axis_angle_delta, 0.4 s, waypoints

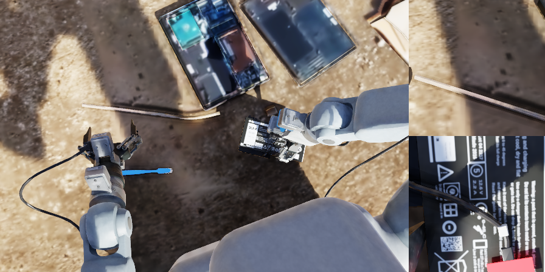R 256 -203 73, 9 23 -97, 82 -56 -6, 85. L 421 193 243, 80 -20 -56, -18 -98 8, 101. Camera 130 62 1452, 15 -6 -99, -35 -94 0

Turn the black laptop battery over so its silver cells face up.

right position: 0.7 2.3 4.6; rotation: 0.88 0.06 -0.47 26.2; gripper: 6.6
left position: -4.1 -5.5 -0.6; rotation: -0.77 0.35 -0.54 23.5
